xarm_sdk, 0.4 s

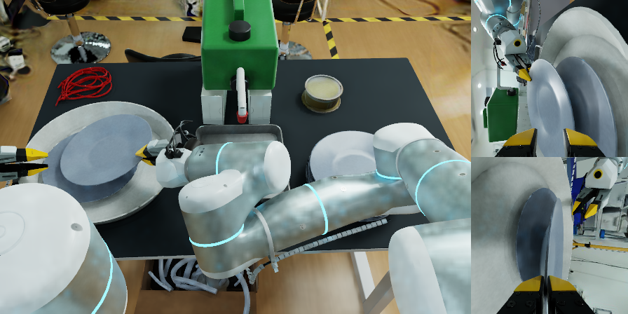R 680 248 87, 35 82 -46, 14 44 89, 3. L 661 480 91, 37 -88 -31, -16 26 -95, 28. Camera 57 38 845, 63 -2 -78, -2 -100 1
right.set_servo_cartesian([679.7, 248.4, 87.4, 117.2, 2.1, 158.1])
right.set_gripper_position(18)
left.set_servo_cartesian([661.0, 480.4, 91.1, -107.9, -2.7, -156.6])
left.set_gripper_position(171)

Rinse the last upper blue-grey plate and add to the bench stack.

right.set_servo_cartesian([681.3, 242.8, 82.5, 106.1, -0.7, 157.5])
right.set_gripper_position(0)
left.set_servo_cartesian([660.9, 479.2, 92.4, -107.9, -2.7, -156.5])
left.set_gripper_position(179)
